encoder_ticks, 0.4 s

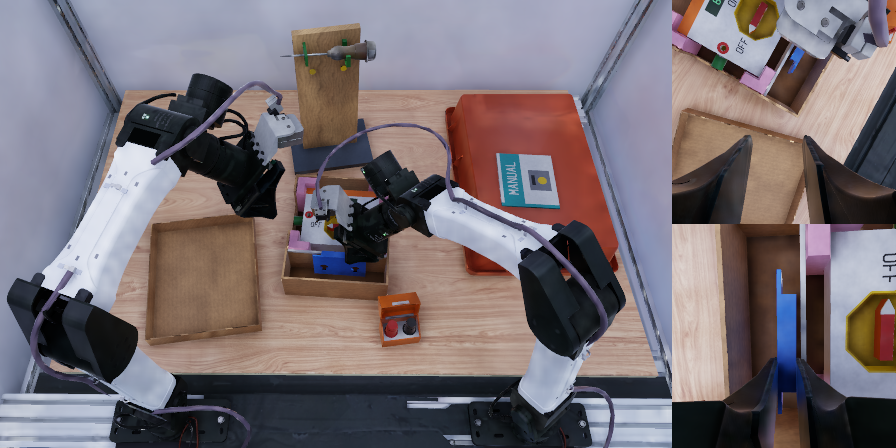R joints 38 102 74 -32 -32 -38, 280 0 93, 1 67 -74, 99 -8 -7, 13. L joints -19 90 98 -72 31 34, 291 132 253, 19 -61 -77, -89 -44 14, 37. Camera -164 10 947, 51 2 -86, 1 -100 -1
2479,3212,2884,1687,1686,1620,13,1827,3072,3162,1234,2404,2440,37

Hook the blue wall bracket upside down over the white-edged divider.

2474,3203,2891,1701,1663,1612,0,1827,3072,3162,1234,2404,2440,38
